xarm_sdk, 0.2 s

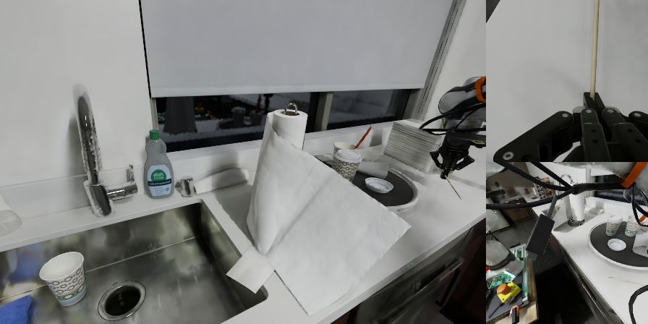R 571 -461 70, -4 0 -100, 72 70 -3, 4. Camera 142 559 438, 84 -37 -40, -39 -92 4
arm.set_servo_cartesian([571.2, -461.4, 69.8, -178.5, -1.7, 134.1])
arm.set_gripper_position(42)

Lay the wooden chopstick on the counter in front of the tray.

arm.set_servo_cartesian([561.5, -467.5, 43.3, -180.1, -4.6, 134.7])
arm.set_gripper_position(0)
